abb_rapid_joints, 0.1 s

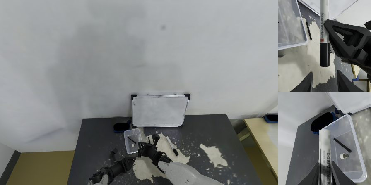R joints -11 -28 62 81 -82 6 -6, 478 42 138, 67 58 -47, 12 -71 -70, 18. L joints -22 7 -3 -86 39 32 36, 388 89 139, 57 -75 -34, -15 -50 85, 35. Torso joints -30. Base. Camera 161 62 1001, 65 0 -76, 1 -100 2
T_ROB_R: MoveAbsJ [-11.4,-28.0,61.8,81.1,-82.2,6.1,-6.4], vmax, fine, tool0;
T_ROB_R: g_MoveTo 18.1;
T_ROB_L: MoveAbsJ [-21.8,7.1,-3.2,-85.8,39.5,31.8,35.5], vmax, fine, tool0;
T_ROB_L: g_MoveTo 35.1;
Set_torso [-30.0];
Set_base [0.0,0.0,0.0];

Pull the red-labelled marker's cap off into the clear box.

T_ROB_R: g_MoveTo 0.0;
T_ROB_L: MoveAbsJ [-21.3,6.8,-3.6,-84.9,39.2,31.4,35.2], vmax, fine, tool0;
T_ROB_L: g_MoveTo 36.3;
